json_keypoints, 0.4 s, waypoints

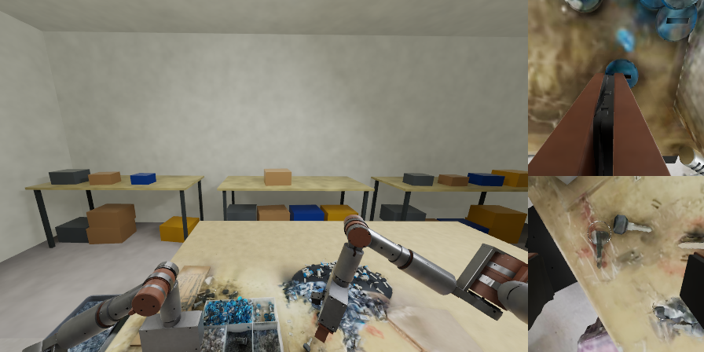R 538 -175 117, 1 24 -97, 88 -45 -11, 72. L 504 233 21, -2 -1 -100, 7 -100 1, 0. Base. Camera 126 -2 634, 98 0 -21, 0 -100 1
{"right": {"points": [537.6, -204.2, 233.3, 497.5, -154.4, 121.8, 578.9, -196.2, 111.8]}, "left": {"points": [505.9, 234.8, 140.6, 504.6, 223.2, 20.8, 503.2, 243.1, 20.5]}, "base": [0.0, 0.0, 0.000]}

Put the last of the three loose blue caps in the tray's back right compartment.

{"right": {"points": [537.6, -204.0, 233.4, 497.6, -154.1, 121.9, 578.9, -195.9, 111.9]}, "left": {"points": [505.5, 236.3, 144.3, 503.5, 210.9, 24.4, 500.0, 260.7, 24.3]}}
